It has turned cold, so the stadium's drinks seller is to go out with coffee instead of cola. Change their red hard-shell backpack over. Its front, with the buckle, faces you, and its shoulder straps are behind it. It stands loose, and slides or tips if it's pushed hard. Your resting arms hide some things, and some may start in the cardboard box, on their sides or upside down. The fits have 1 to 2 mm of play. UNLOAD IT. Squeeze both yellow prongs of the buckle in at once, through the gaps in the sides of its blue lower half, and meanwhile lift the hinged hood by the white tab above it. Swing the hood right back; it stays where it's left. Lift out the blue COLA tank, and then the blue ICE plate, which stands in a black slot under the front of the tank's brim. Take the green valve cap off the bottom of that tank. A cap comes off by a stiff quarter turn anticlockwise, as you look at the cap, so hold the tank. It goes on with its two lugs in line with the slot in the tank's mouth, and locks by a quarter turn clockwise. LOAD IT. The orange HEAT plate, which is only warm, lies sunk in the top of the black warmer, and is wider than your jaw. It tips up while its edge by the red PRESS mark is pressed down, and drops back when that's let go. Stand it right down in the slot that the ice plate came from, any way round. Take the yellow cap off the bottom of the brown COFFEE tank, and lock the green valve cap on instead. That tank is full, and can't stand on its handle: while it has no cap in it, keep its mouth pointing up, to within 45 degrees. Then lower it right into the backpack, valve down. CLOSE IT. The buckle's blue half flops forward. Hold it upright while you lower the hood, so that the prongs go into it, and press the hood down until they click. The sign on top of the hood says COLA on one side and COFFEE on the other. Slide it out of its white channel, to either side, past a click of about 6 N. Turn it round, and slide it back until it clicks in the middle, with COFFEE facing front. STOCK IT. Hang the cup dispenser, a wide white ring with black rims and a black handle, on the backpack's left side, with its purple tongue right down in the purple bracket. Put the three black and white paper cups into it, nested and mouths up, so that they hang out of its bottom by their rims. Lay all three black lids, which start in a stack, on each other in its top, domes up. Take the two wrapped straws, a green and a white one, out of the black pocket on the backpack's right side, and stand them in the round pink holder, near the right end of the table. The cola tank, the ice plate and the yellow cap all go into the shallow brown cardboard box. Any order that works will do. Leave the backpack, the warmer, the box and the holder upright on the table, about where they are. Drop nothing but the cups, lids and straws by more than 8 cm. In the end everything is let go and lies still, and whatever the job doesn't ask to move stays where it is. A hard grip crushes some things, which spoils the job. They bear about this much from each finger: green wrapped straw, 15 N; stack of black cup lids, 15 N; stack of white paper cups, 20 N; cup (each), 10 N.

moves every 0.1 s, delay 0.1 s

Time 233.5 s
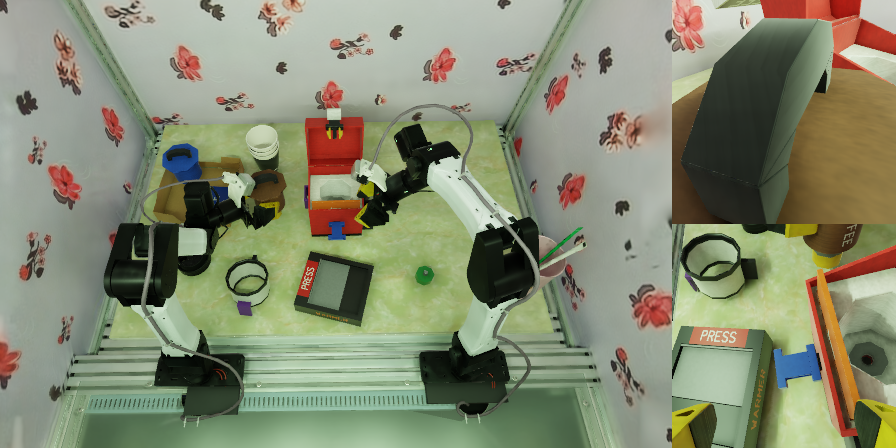C560 R506695367430572496517522596069 L454710392579523557561481423078

R493467466491526481500 L505478489480496492490
R497470465491529482500 L504481488480496492490
R498471465493530482500 L504480488481497493490
R501472465494532484500 L505478487482497493490
R502473466496533485500 L506477487483498493490
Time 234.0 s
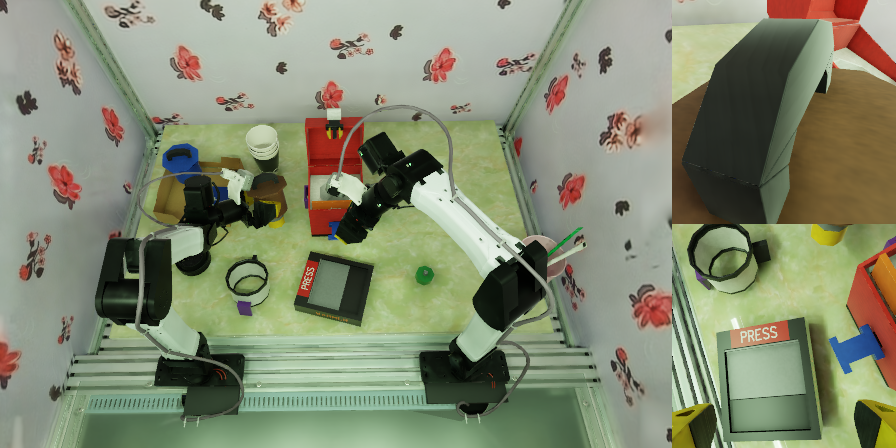C560 R500689352447585500541526587069 L455711388579533552562457434078

R504473467498534487500 L506478485483498493490
R506473468500535488500 L507479484483498493490
R510476480502528492500 L507479483482498493490
R513478494504522496500 L507478482482498494490
R515480504504516499500 L507477482483498494490
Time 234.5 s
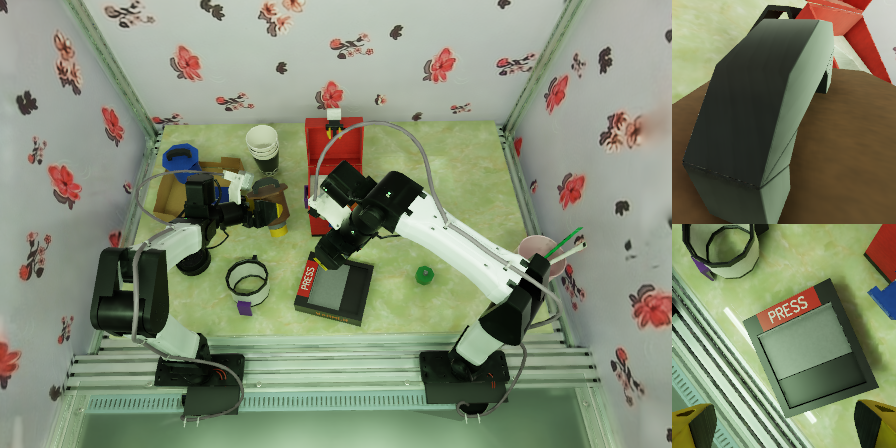C560 R497686338462592507565521573069 L457711382579541545560437452078

R513480507505512500500 L507477481483498494490
R510480505505508502500 L507478480482498494490
R509480505505507502500 L508478479481498494490
R508483503505505502500 L508477478481498494490
R505488503503503502500 L509476477481498494490
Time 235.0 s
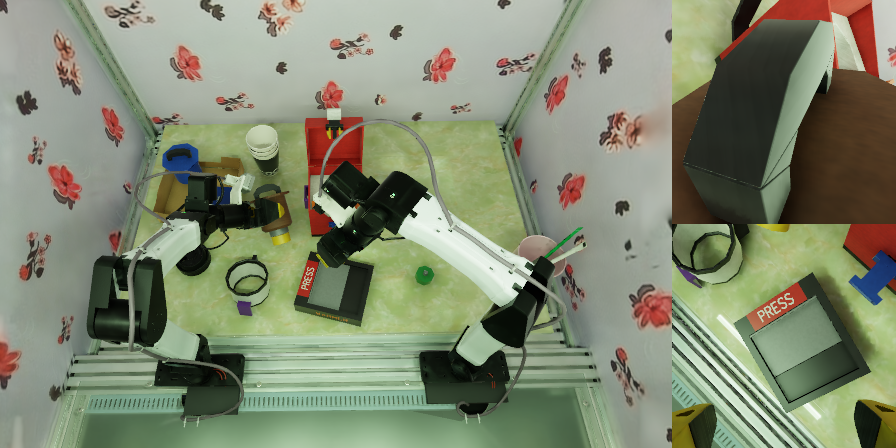C560 R499682340463592514571518568069 L459710374580549535559423476078

R503495502 L509476476481498494490
L509476475481498494490
R499502501 L509476474481498494490
R499502500 L510476474480498494490
R499502500 L511475474480498494490
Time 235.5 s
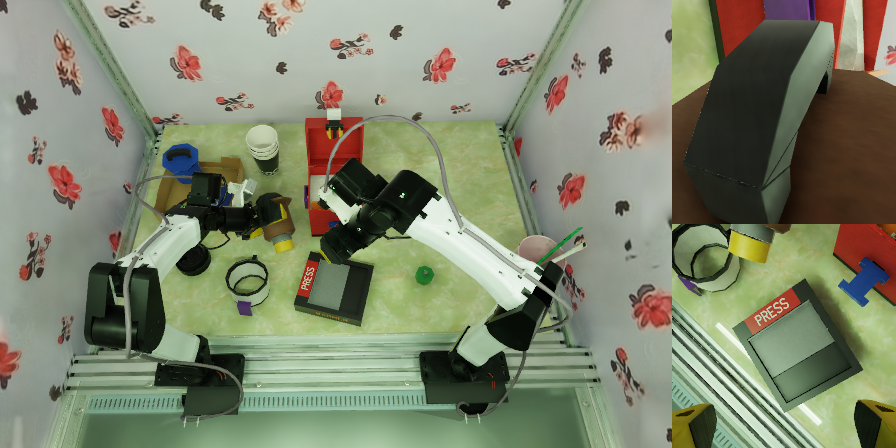C560 R500681340463592515572518567069 L461708368580555526557418498078

R499502500 L512475474480498493490
R499502500 L513475474479499493490
R499502500 L513476474479499493490
R498502500 L515475475479499492490
R498502500 L516478475478499492490
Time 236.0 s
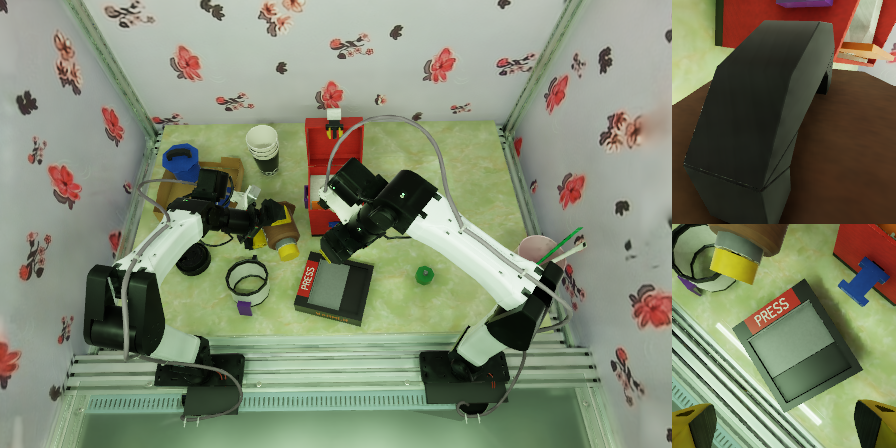C560 R500681340463592515572518567069 L465706361580558515555419522078

R498502500 L517480475476499491490
R498502500 L517481476475499491490
R498502500 L518484478475499491490
R499502500 L519487479474499491490
R499502500 L520489480473499491490
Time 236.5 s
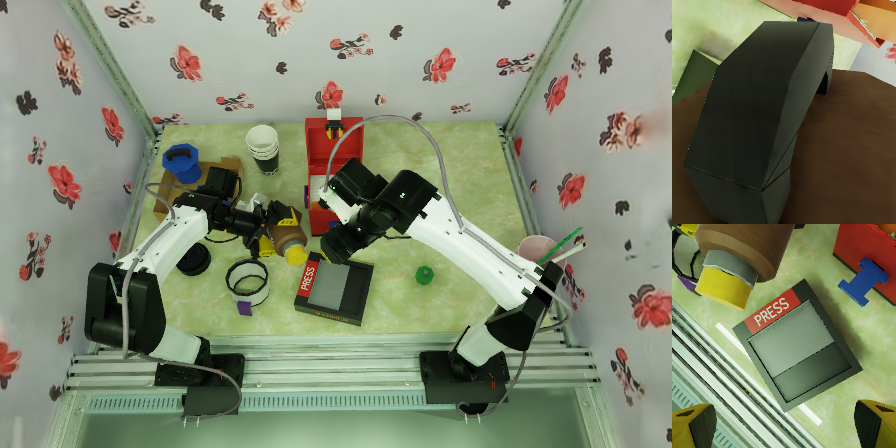C560 R500681340463592515572518567069 L470704355582557503551425543078

R499502500 L520489481473499492490
L521489483473499492490
L521488483473499492490
L521489483472499492490
L520489484472499492490
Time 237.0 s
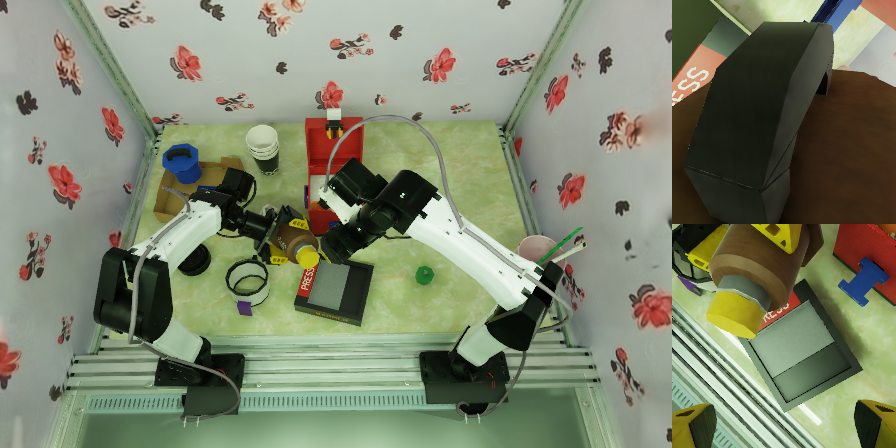C560 R500681340463592515572518567069 L478706351584553489547441565078

L520489484472499492490
L519489484471499492490
L519489484471499493490
L518489486472499493490
L514487488478499493490
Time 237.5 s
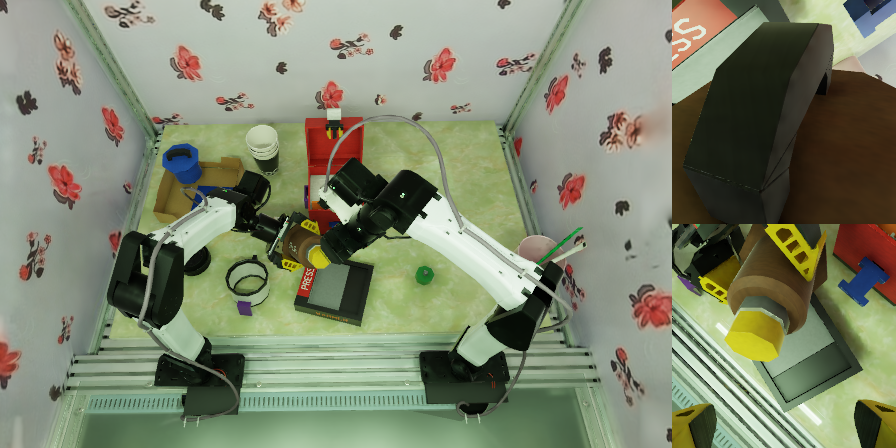C560 R500681340463592515572518567069 L484708348585547477544461581078

L512486488479499493490
L511485490480499493490
L512487490480500493490
L512487491479499493490
L512486490478499493490
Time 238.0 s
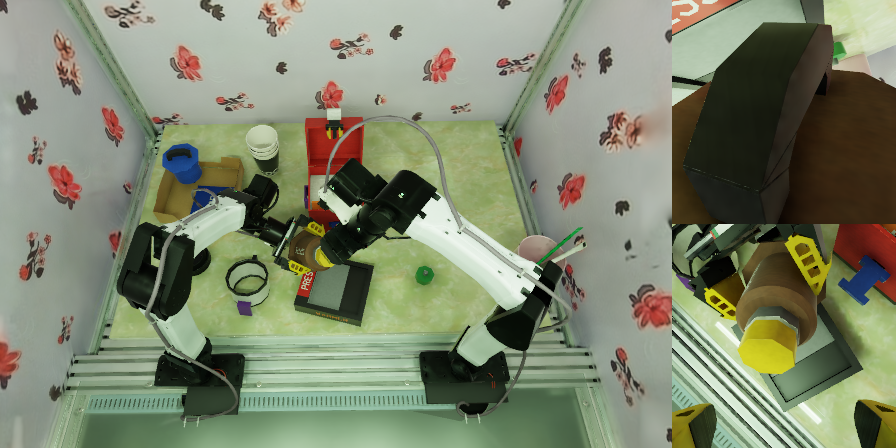C560 R500681340463592515572518567069 L486710346586543471542475587078

L511485491480499493490
L509485492478498493490
L508484494476498493490
L506483495481498493490
L505483495486499493490
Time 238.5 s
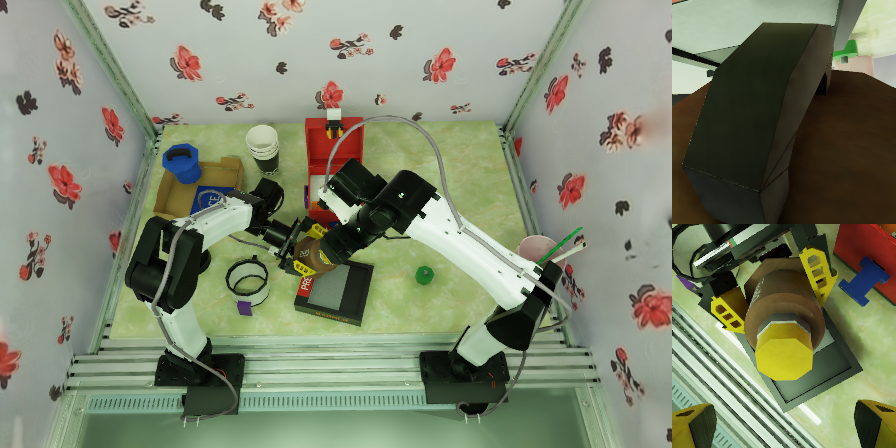C560 R500681340463592515572518567069 L489710345587536466539492592078

L504482494490500493490
L503482494492500493490
L503483494493500493490
L503483494493501493490
L503485495495501494490
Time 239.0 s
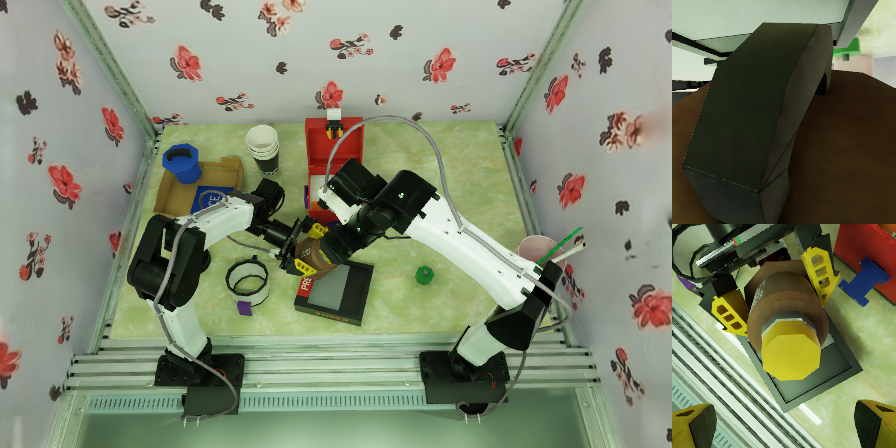C560 R500681340463592515572518567069 L489708345588532465538497593078

L502487495496501495490
L501491496496500497490
L500494497497500498490
L499496498
L499498498
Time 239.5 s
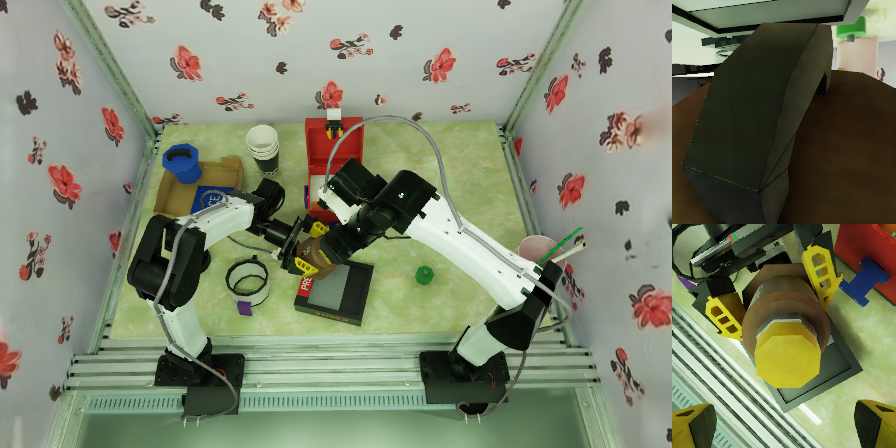C560 R500681340463592515572518567069 L490706344589527464538498592078

hold
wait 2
R498503501
R496507502501501500500
R493514504501501501500
R491517505502501502500
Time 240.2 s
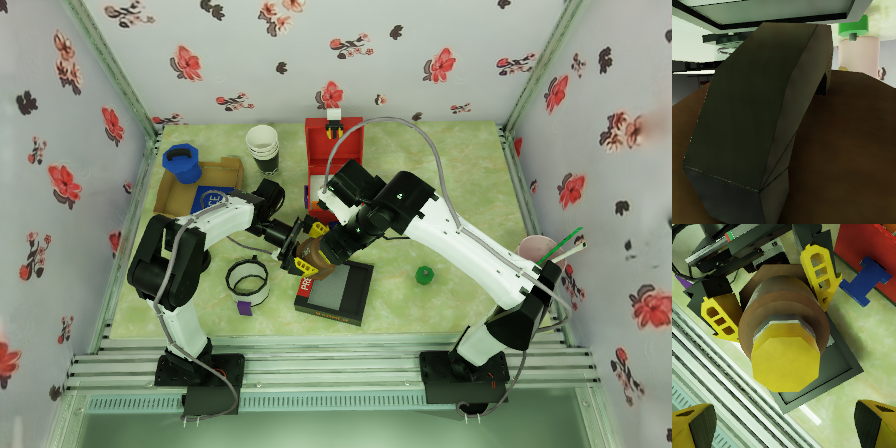C560 R499685341464592515572518567069 L490706344589527464538499592078

R490516507503501503500
R489511507503501504500
R489506507504502505500
R491500506504502504500
R493499505503502504500
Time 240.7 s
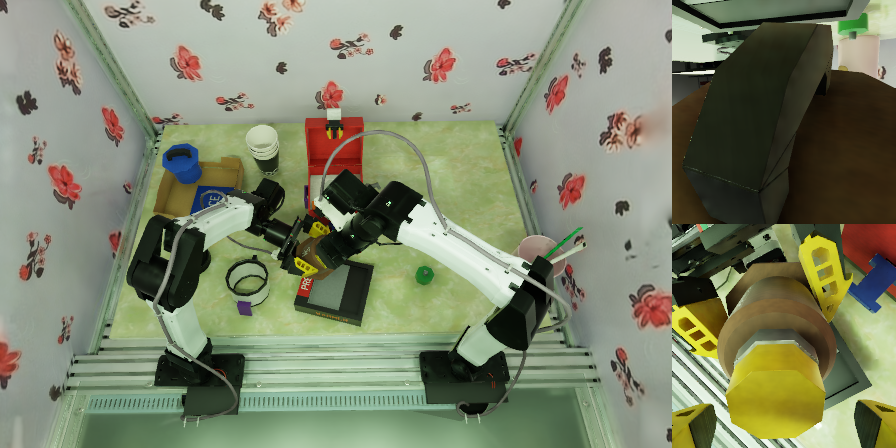C560 R497692342463592515572518567069 L490705344589527464538498592078

R494499504503502503500
R495502503502502503500
R495503502502502503500
R494503503502502503500
R495500503502502503500
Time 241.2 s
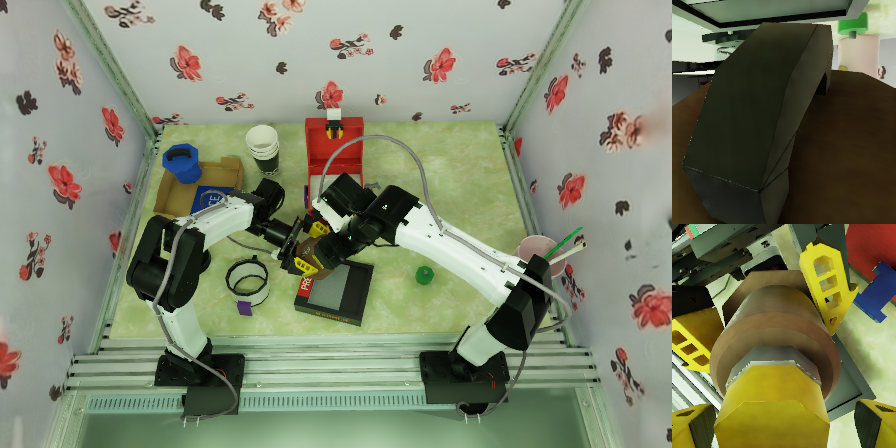C560 R496695343461591516572518567069 L490705344589527464538498592078

R496496502502502503500
R497495501501502502500
R498495500
R499495500
R499495500
R499495500
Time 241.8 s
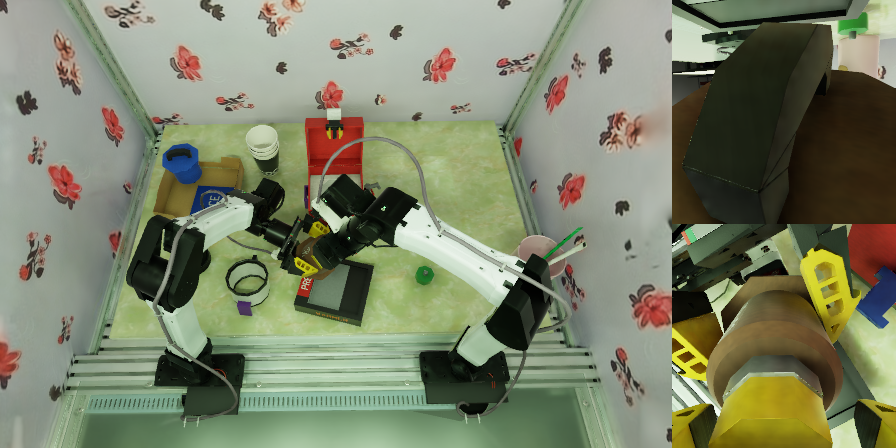C560 R495695344461590517572519567069 L490705344589527464538498592078

R499495500
R499495500
R499495500
R499495500
R499495501
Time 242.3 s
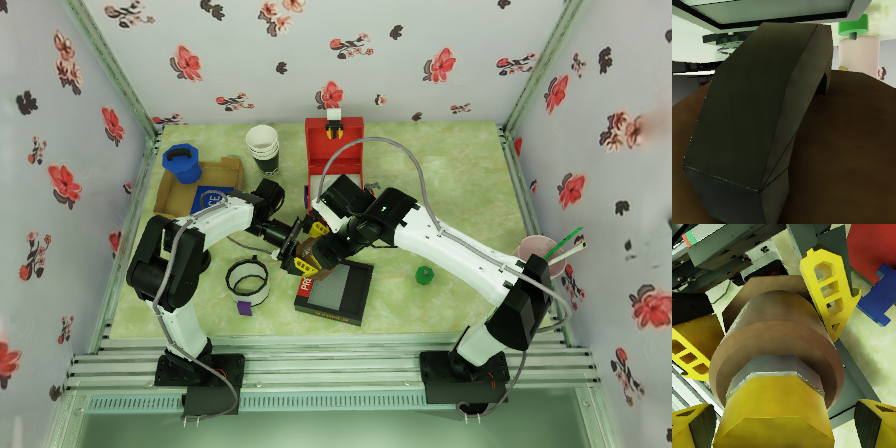C560 R495695343461590517573519566069 L490706344589527464538498592078

R500496501
R500496502
R500496501
R500496501
R500497501
hold
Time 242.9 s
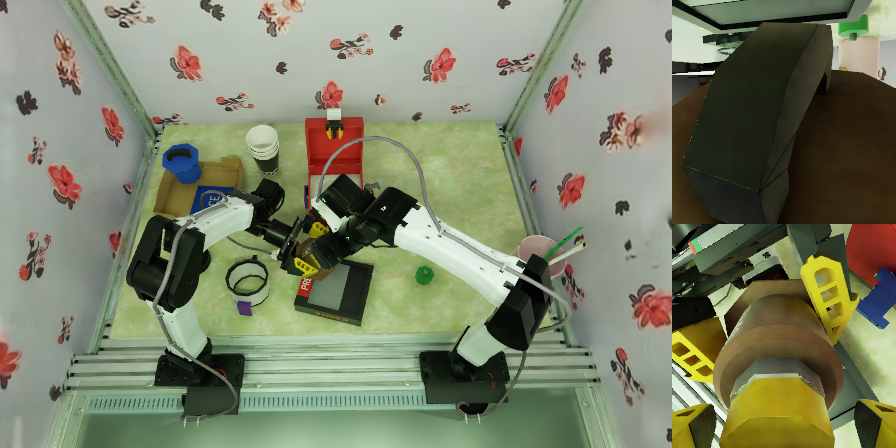C560 R494694344460590518573519566069 L490706344589527464538498592078

hold
hold
R501500499501500500460
R501500499501500500460
R501500499500499500460
R503500501501500500460
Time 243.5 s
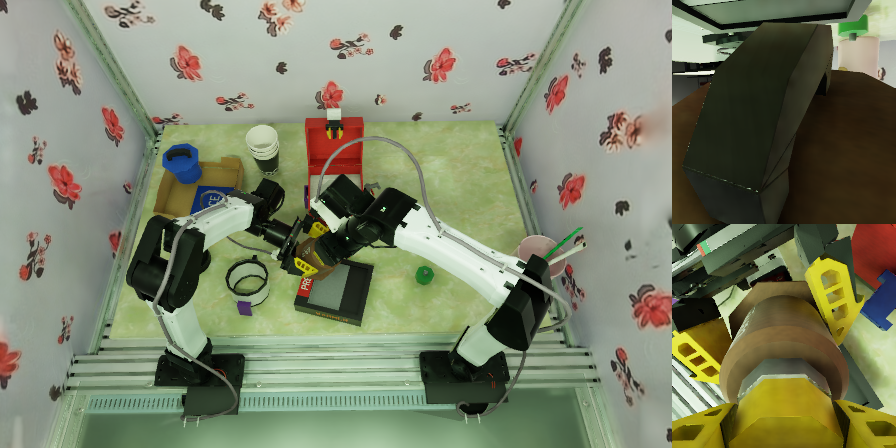C560 R494694343460590518572519566046 L490706344589527464538499592078

R503500501501500500460
R502501500500500500460
R502501500
hold
hold
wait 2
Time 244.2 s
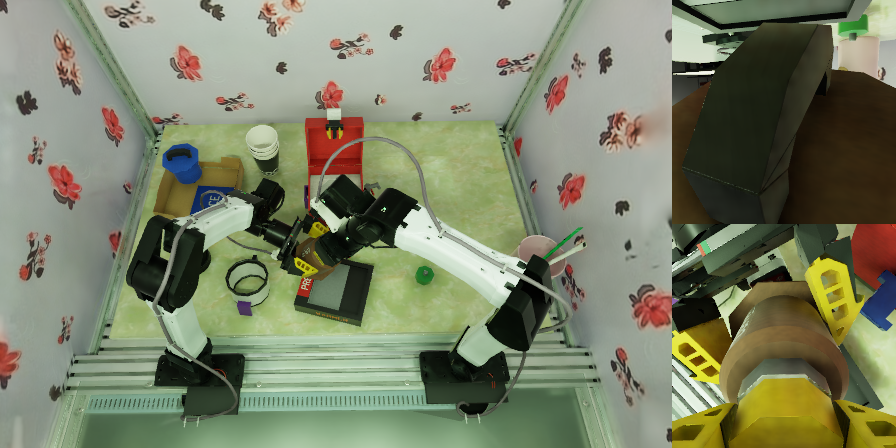C560 R494694343459590518572520566046 L490706344589527464538499592078

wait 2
R501501499510479494490
R501501499520458490490
R501501500529437485490
R502501499537419481490 L500501498
R500500497543405477490 L501502493496501502490
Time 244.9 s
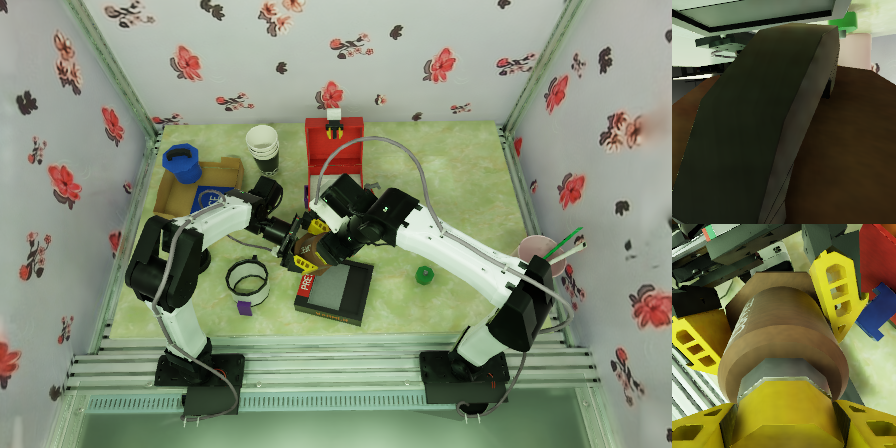C560 R495694345459589519562511578047 L489705347590527467536493593078

R500500496550390474490 L501503491495502503490
R499500497558374470490 L501503490494502503490
R498500499559371470460 L502502494496502502490
R496500501550392476460 L502501500
R496500503540413481460 L502502503504501499490
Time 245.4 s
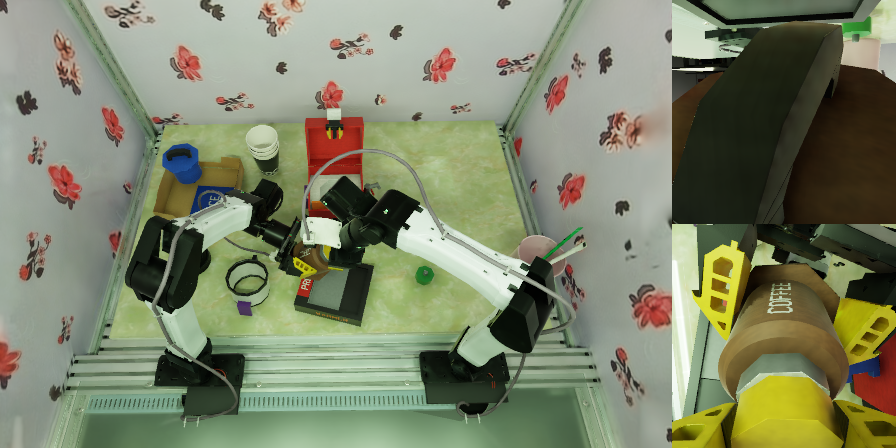C560 R495693343460590517483474595045 L489705343589527463537504593078

R497501503531433485490 L503502505506501498490
R498503503522452489490 L503503505507501499490
R498503503514470492490 L503503505507501499490
R499504503508483495490 L502503505507501499490
R499504503505489496490 L502503505507501499490
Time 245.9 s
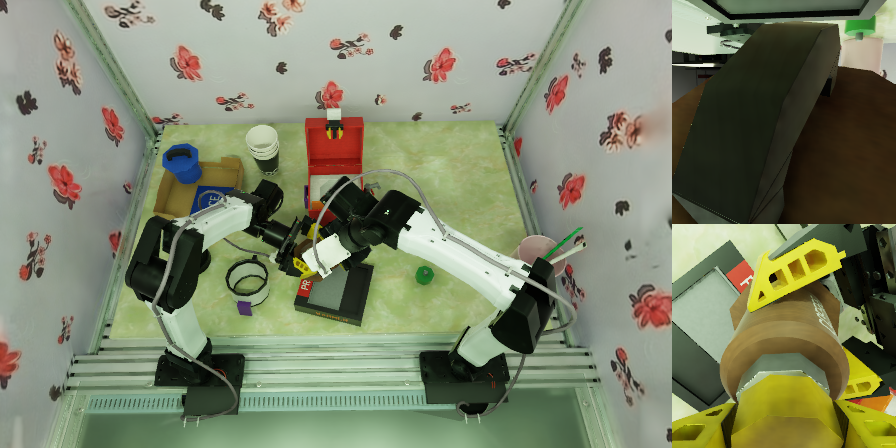C560 R495693344459590517442460571045 L489705343589526463538503593078

R499504504503493497490 L502503505506500499490
R499504504502495498490 L502503505504500500490
R498503504501497499490 L501503504503500500490
R498503503 L500502503
R497503504 L500501502
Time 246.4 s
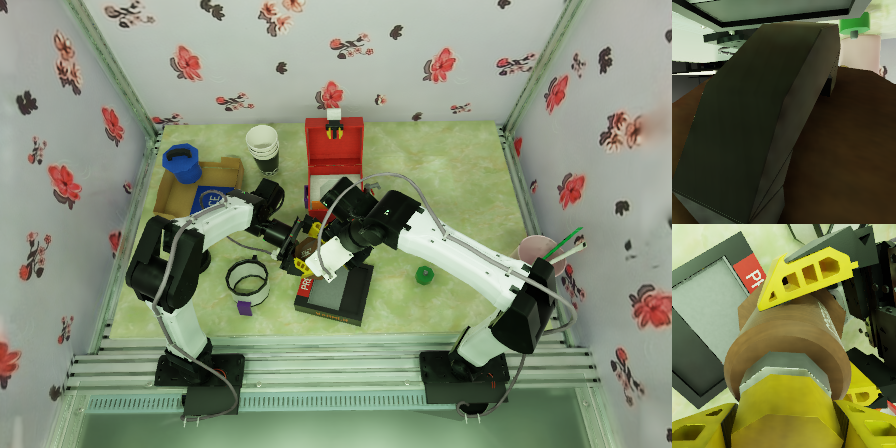C560 R496693344461590517436460565045 L490706344589528464539496592078

R496502504 L499500501497499501490
R495502504 L499500501496499501490
R495501504 L499500500496499501490
R495500503 L499499500496499500490
R496498503 L498497499496499500490
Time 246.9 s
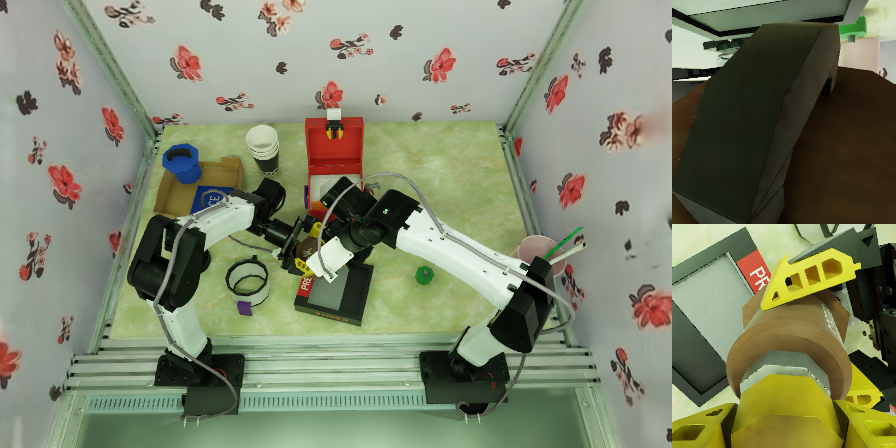C560 R496694344462591517435461565045 L490707344589529464539496592078

R496498503 L499496499497499499490
R496498503 L499496499497499499490
R496498502 L499496499
R496497502 L499496499
R496497502 L499497499
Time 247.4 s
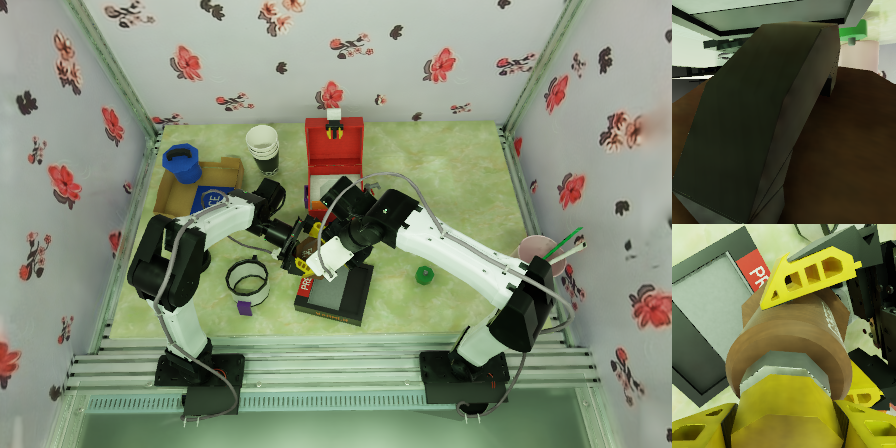C560 R496694344462591517436461566045 L490707344589529464539498592078

R496498501 L499496499
R496498501 L499497499
R496498501 L499497499
R496498501 L499497499
R497498500 L500497498
R497499500 L500498498
R498499500 L500498498
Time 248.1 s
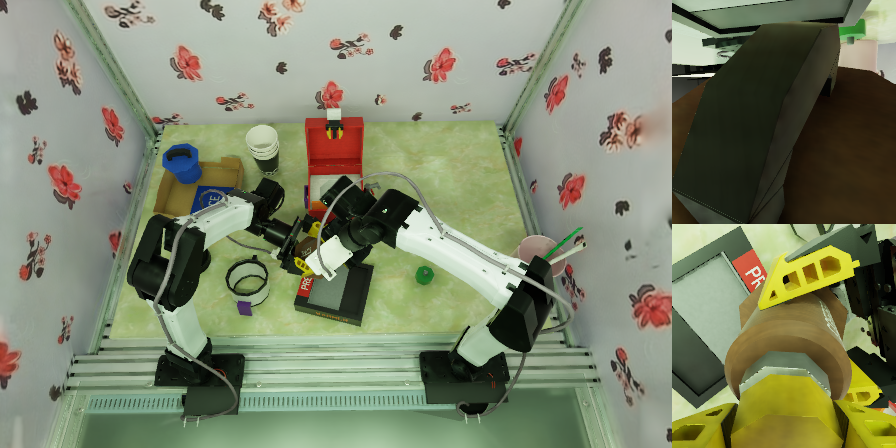C560 R495694345461590517436460566045 L490706344589528464538499593078

R498499500498504501490 L500498498
R498499500496508502490 L501498498
R498498500497508502490 L501498499
R499496500497508502490 L501498499
R502491499498506502490 L501497500
R504486498498506502490 L501497500503501499490
R507480496498505502490 L502498501503501499490
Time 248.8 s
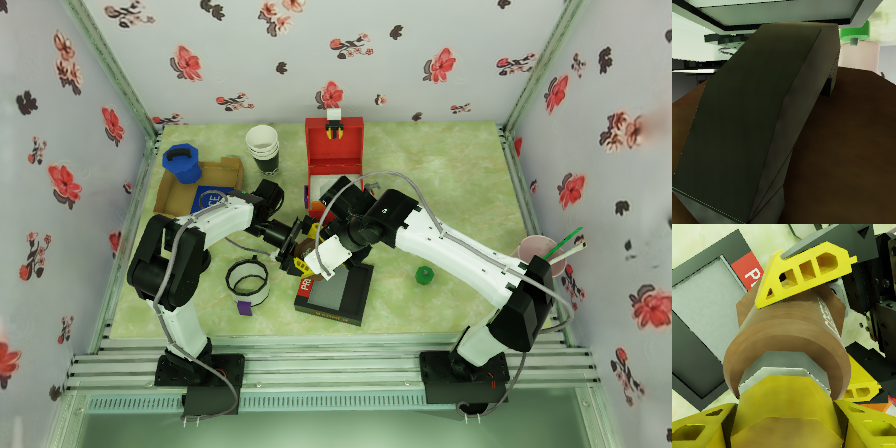C560 R495693345461590517439461569045 L489706344589526463538502593078

R510476495498505501490 L501499501504501500490
R512475494498505501490 L501502502505501501490
R514475494498505501490 L500506503506500504490
R514480494498505500490 L499510503507500506490
R514483494498505500490 L499513503507500507490
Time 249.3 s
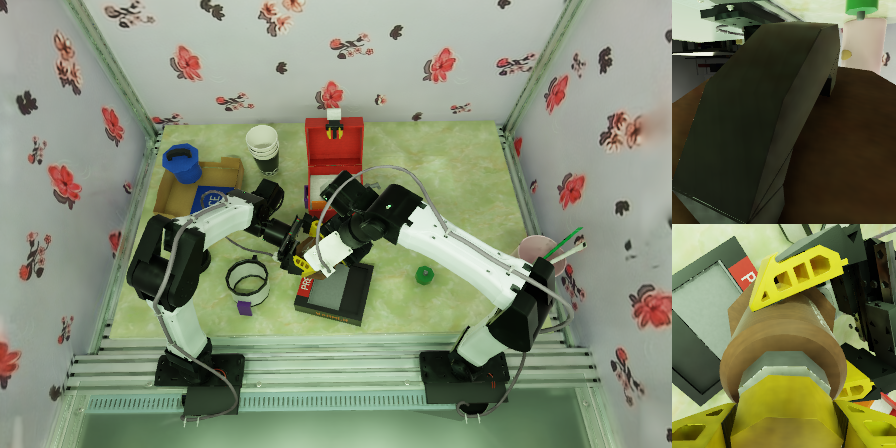C560 R495689344460590517439460569045 L490702343591519462538502592078

R513485495499505500490 L499515504507500507490
R514486496499505500490 L498517504506500508490
R513486496499505500490 L498517504506500508490
R513486496499505500490 L498516504506500507490
R513487496499504500490 L498516504506500507490
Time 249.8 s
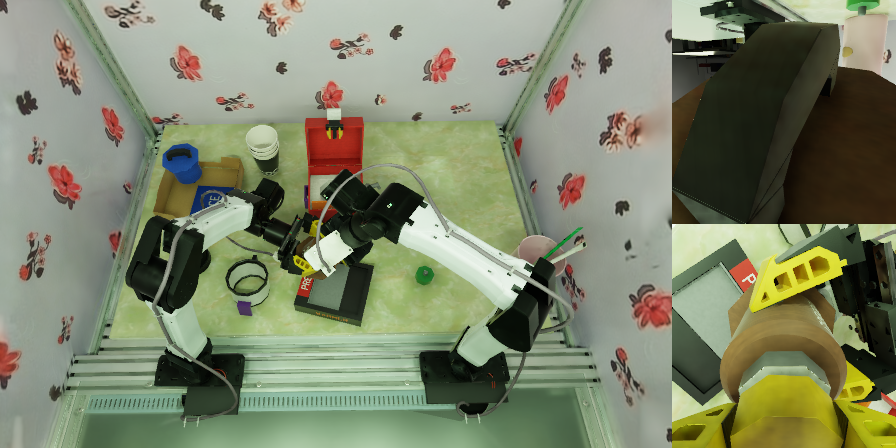C560 R496688344460590516440461570045 L491701343590519462539501592078

R512489497499504500490 L497517505506499507490
R510490497 L496519505505499508490
R509491498 L495520506505498508490
R509493499 L494521506505498509490
R508494499 L494521506505498509490
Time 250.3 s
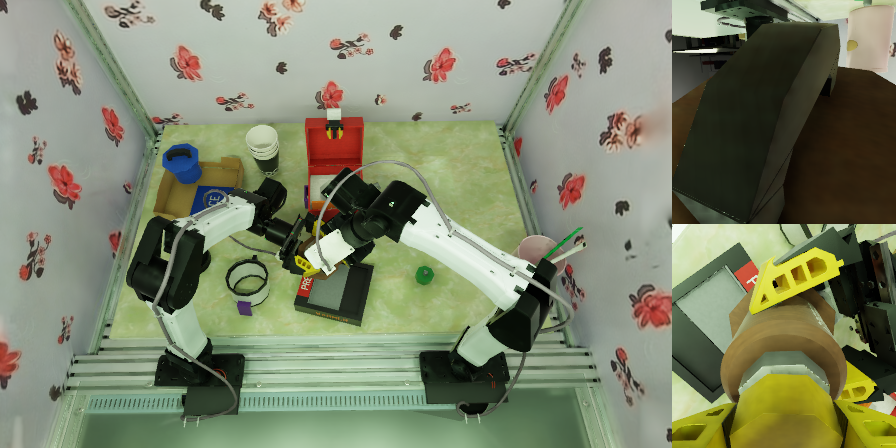C560 R496687343460590515442462572044 L492699342590517460540500591078

R507495500 L494522507505498509490
R507496501 L494524507505498510490
R507497501 L494524507505498510490
R507497501 L493524507505498510490
R508495500500504500490 L493525507505498510490
R508494500498507500490 L493525507505497510490
R509493500501501499490 L493525507505497510490
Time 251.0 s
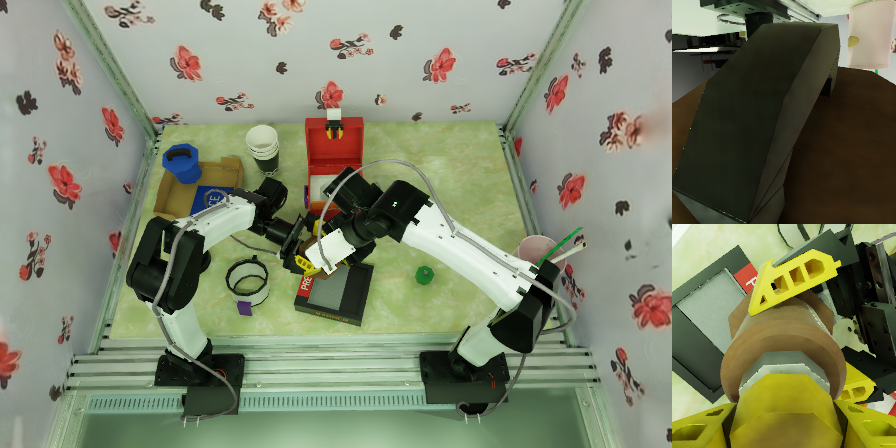C560 R497686343459590515444462574044 L492698342590516460541499591078

R509493499505493497490 L493526507505497511490
R509494499507488496490 L493528507504497511490
R509494500509485495490 L493529507504497511490
R509495499505494497490 L492529506503497512490
R509496499501503498490 L492530505501497513490
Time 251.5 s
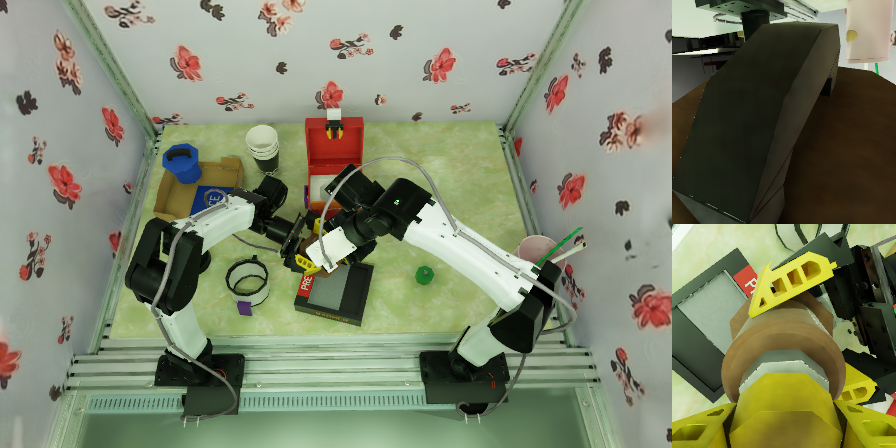C560 R497685343459590515443462572044 L492698342591516461541494591078

R509497499498508499490 L491530504500497513490
R509497499496512500490 L491530504500497513490
R508497499500505499490 L491530505500497513490
R508497500504497497490 L492530506501497513490
R508497500505496497490 L492530506502497513490
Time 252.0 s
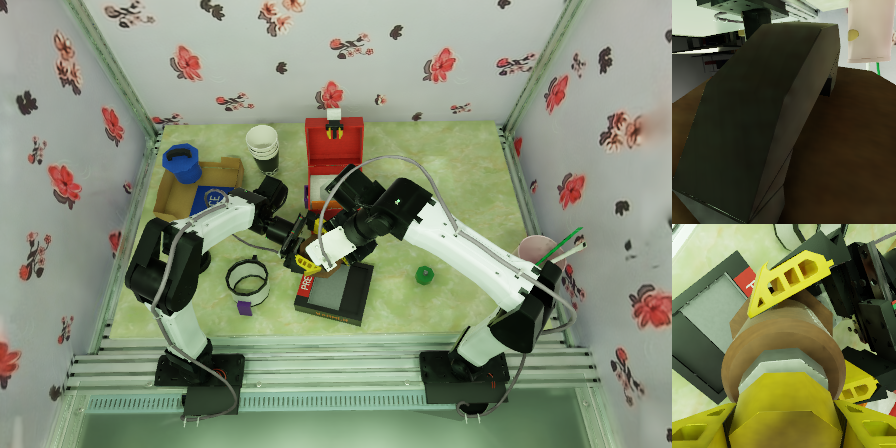C560 R497685342459590515445463575044 L492698342590516460541495591078

R508497500505496497490 L491530507502497513490
R508497500505497497490 L491530507502497513490
R508497500505497497490 L492530507502497513490
R508497500505497497490 L491530506501497513490
R508497500505497497490 L491531506501497513490
R508498500504497497490 L491531507501497513490
R508498500504497497490 L491531506501497513490
R503509503505497497490 L491531506501497513490
R497521505504497497490 L491531506501497513490
R493529507504497497490 L491531506501497513490
R489537509504497497490 L491530506501497513490
R489533510508490495490 L492527506500497511490
R489526509511482494490 L493522505498497508490
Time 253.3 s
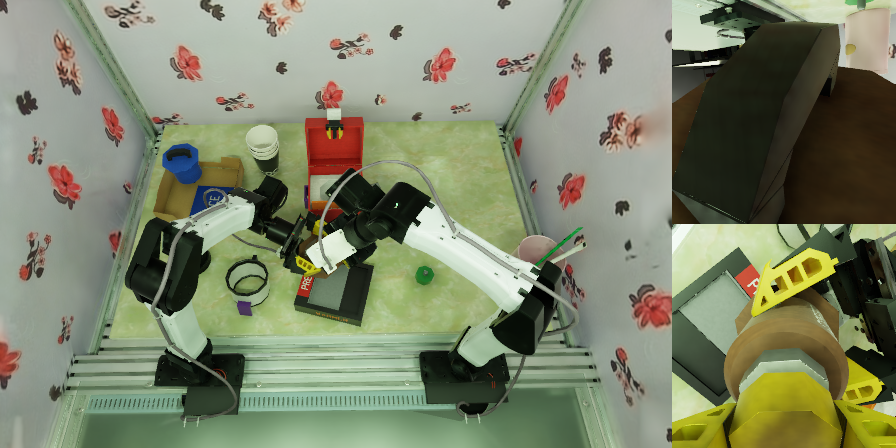C560 R497689343459590515445462574044 L491702343589524462540494591078

R490520508513479494490 L495516503497497506490
R492519506513476492490 L497513501497498505490
R493521503507484494490 L501505499496500501490
R495527495499493493490 L504489501498500495490
R496528491496495493490 L505483501499500493490
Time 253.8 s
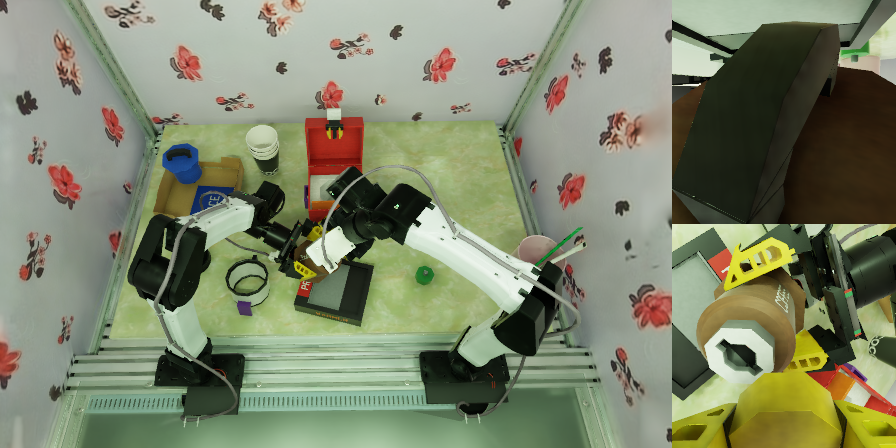C560 R495686347456587523443453567044 L489710343587534464539500592078

R498528490495495493490 L505482501499500493490
R501521487496492492490 L505482501499500493490
R505513485496491491490 L504484501500500493490
R509505484497490491490 L503486502501500494490
R514504481496490489490 L502489502502500496490
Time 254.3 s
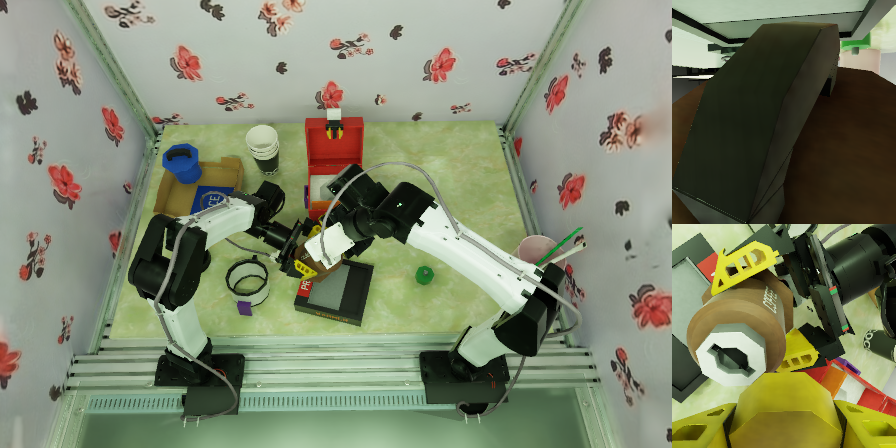C560 R496679348453584527448449569044 L489708343589528463538501592078

R515511479493492488490 L501491501502500498490
R513519478490494488490 L501493501
R510529480493489485490 L500495501
R506535482496482483490 L500497501
R503536484495485485490
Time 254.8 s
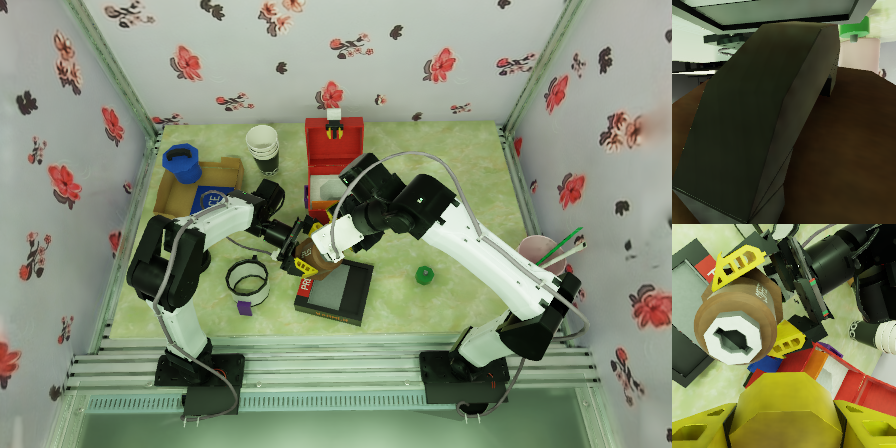C560 R499674346453584527450449570044 L490706344589527464538499592078

R502535485493489487490
R501534486493490488490
R500534486493490488490
R500534486493489488490
R500534486494489488490
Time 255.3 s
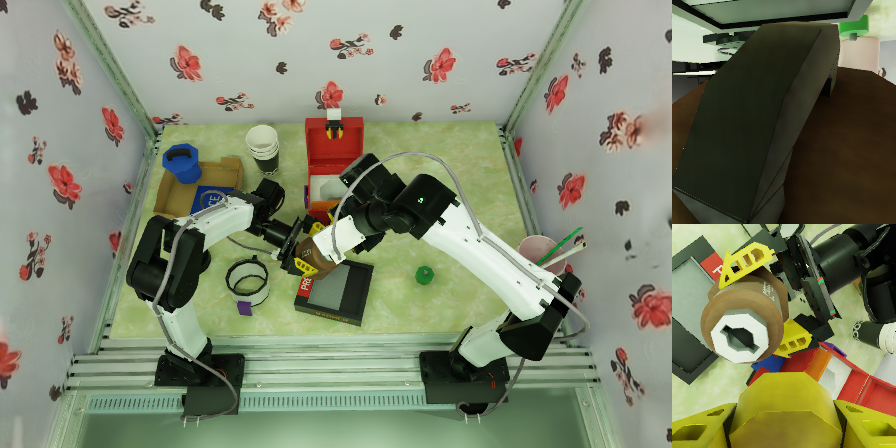C560 R499674346453584527449450570044 L490706344589527464538499592078

R500533486494489488490
R500534486494489488490
R500533487494489488490
R499530490495490489490
R498524492496491492490
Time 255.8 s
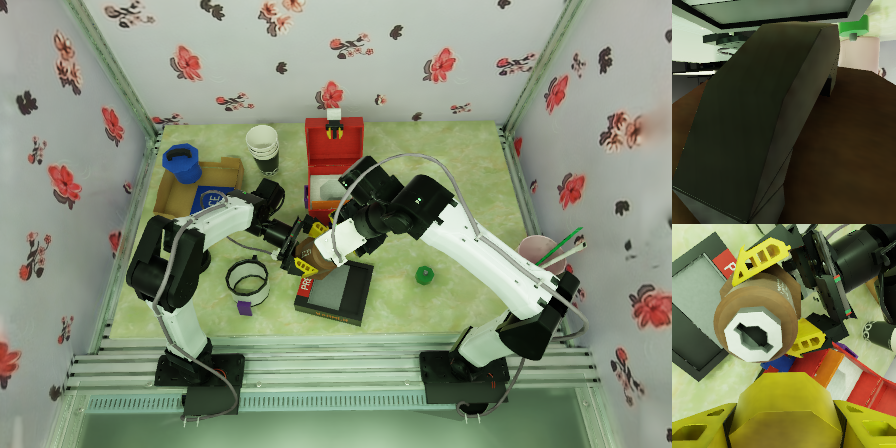C560 R501679345458588522444456570044 L490706344589527464538499592078

R497514494498494496490
R499504496499496499490
R498499498
R499498499
R499499500
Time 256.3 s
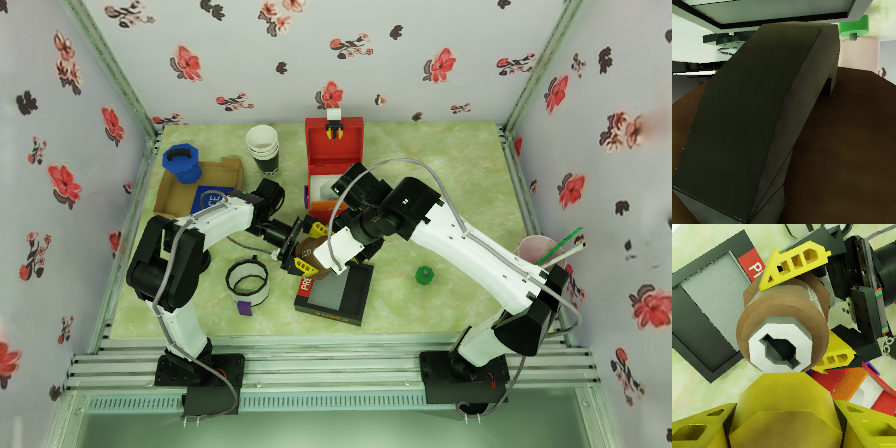C560 R500683343461590518438460567044 L490706344589527464538499592078

hold
R499498501
hold
R500499501
R500499501
R499499501
R499498501
R500498501
R500499501
R500498501
R500498501
R506490500
R512481498
R522489505499502496490
R532502513497504492490
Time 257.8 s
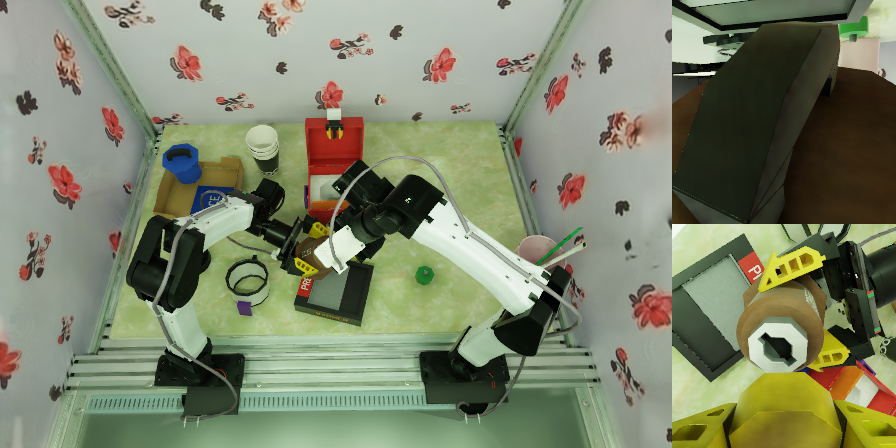C560 R503679344461590518439460568044 L490706344589528464538499592078

R539515520495506489490
R536525521493505488490
R531531520493504488490
R528534518493503488490
R521529511495501490490
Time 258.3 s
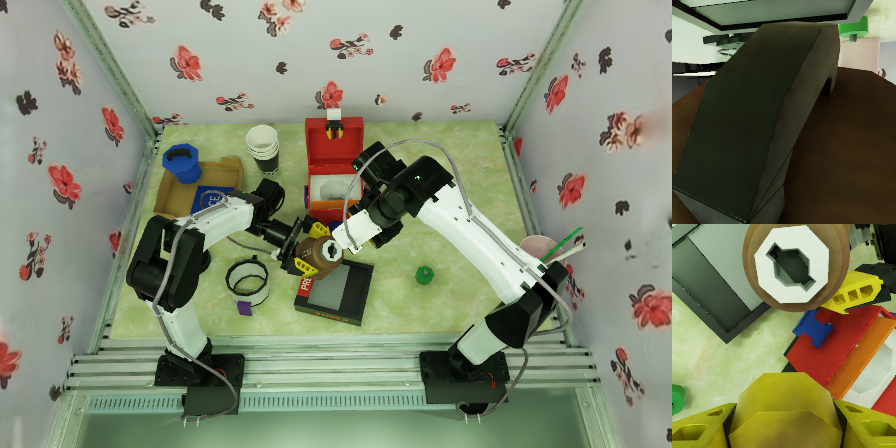C560 R514686353473595515442471576044 L490706344589528464538499592078

R521533510494502490490
R523536512495502490490
R527542516494504488490
R523535514496503490490
R521534515497503490490
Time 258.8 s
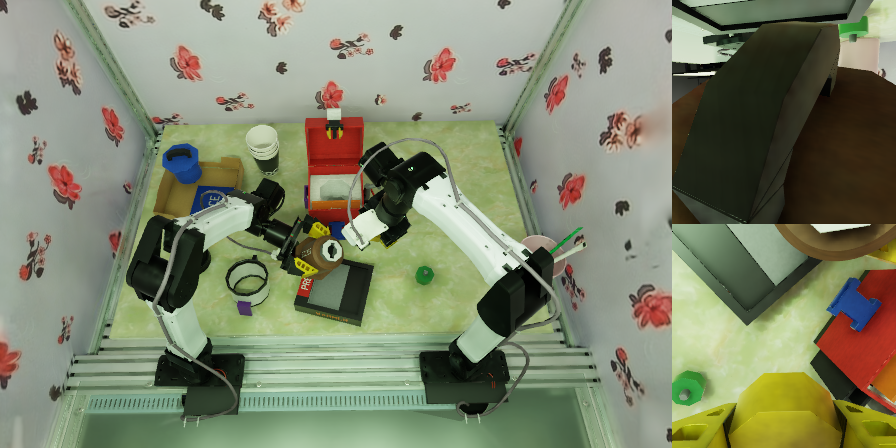C560 R521697356483598507443484581044 L490706344589528464538499592078

R523535516498504490490
R528541518496505489490
R524534515497504490490
R523535514497503491490
R523536513497503491490
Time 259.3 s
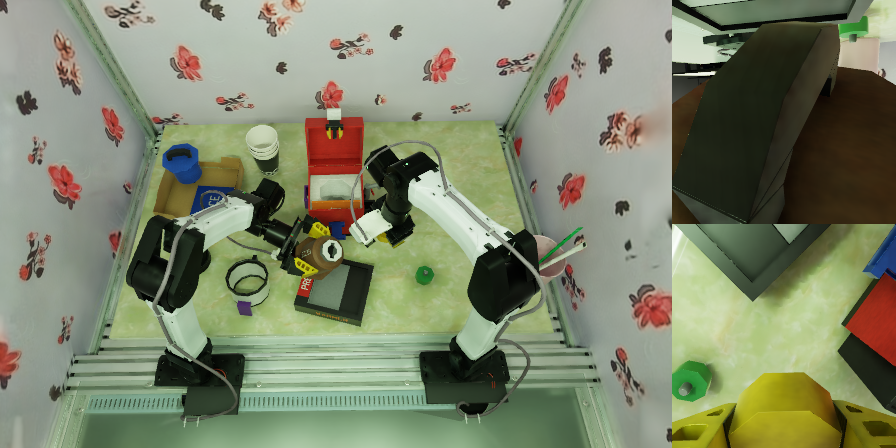C560 R527709362490600502448493585044 L490706344589528464538499592078

R527543513496504489490
R523536510497503490490
R519538509498502492490 L499500499
R515540509500502493490 L497501498500501499490
R516547510499502493490 L496501498499501498490
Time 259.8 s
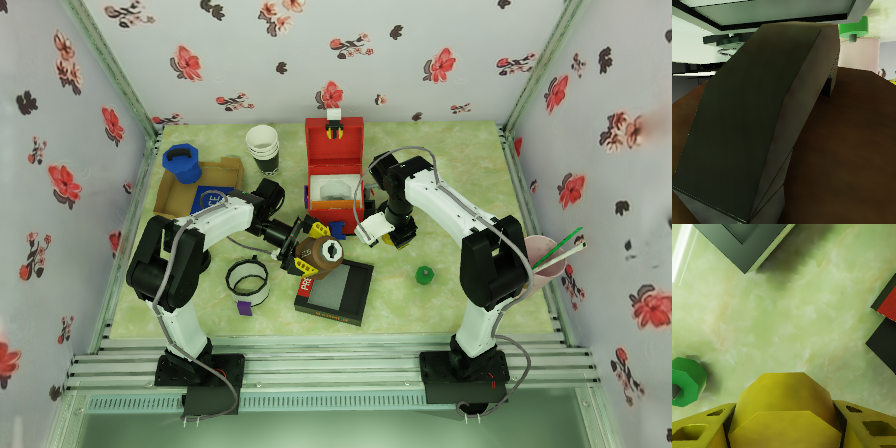C560 R532722365497600497452501587044 L490706344589528464539498592078

R514539508500501493490 L496501497
R511535507501501494490 L496503497
R509530505502500495490 L495503497497500498490
R509531503501500495490 L495503498497500498490
R509530501501500495490 L495504498496500498490
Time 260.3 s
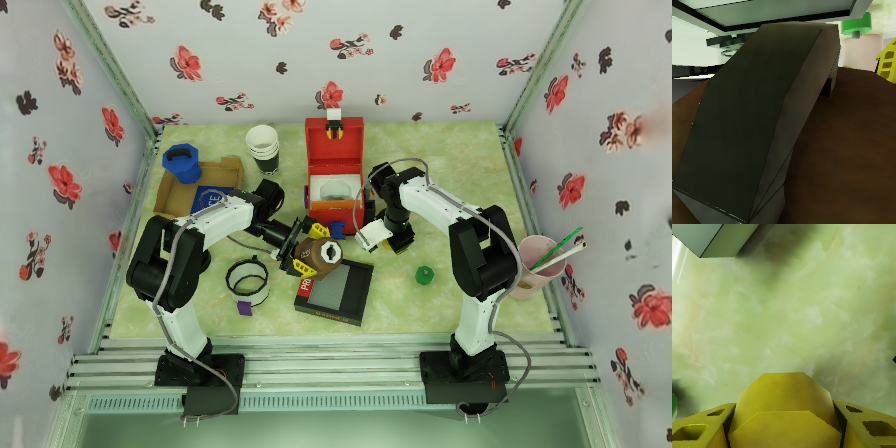C560 R533733367499600497452502588044 L489706343589528463540495592078

R509523500501500496490 L495504498495499498490
R509520499501500496490 L495504497495499497490
R509518499500500496490 L495504497495499497490
R510519498499500495490 L495504496494500497490
R510519497499500495490 L494505495494500497490
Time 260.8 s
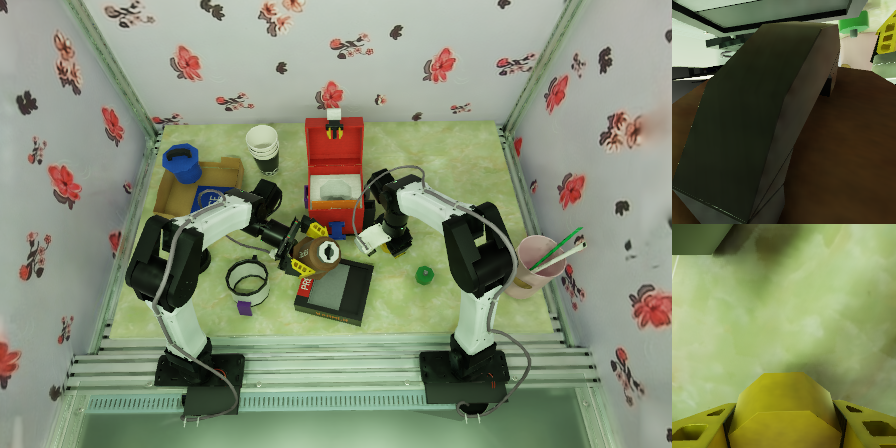C560 R532738368498600499452500588044 L488705343589527463540493592078

R511515496499500495490 L493506494493500497490
R511512495499500495490 L493506495493499496490
R511510495499500495490 L492507495492499496490
R511510495499500495490 L492508494492499496490
R512510494498500495490 L493509494491499497490
